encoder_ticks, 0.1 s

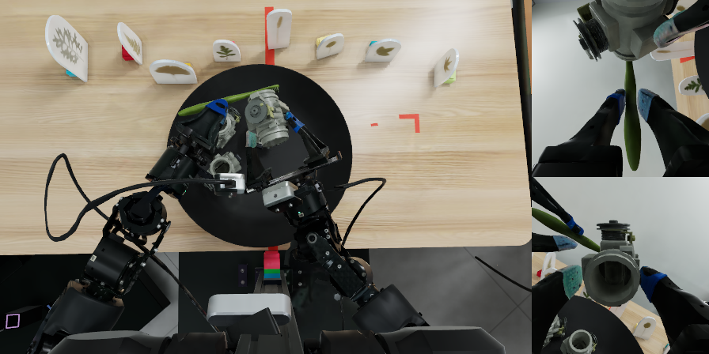R joints -10 13 -36 89 -14 -26 27, 297 -3 249, 89 38 26, 26 -88 39, 59. L joints 7 -36 21 111 65 -5 -5, 326 69 259, 82 -55 -13, -7 13 -99, 13. Camera 146 1 850, 12 1 -99, -2 -100 -1
1932,2193,1635,3056,1893,1757,2352,59,2132,1642,2292,3311,2789,1990,1991,13

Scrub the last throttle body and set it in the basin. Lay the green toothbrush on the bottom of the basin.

1932,2193,1635,3056,1893,1757,2352,18,2166,1609,2267,3292,2769,2028,1967,0
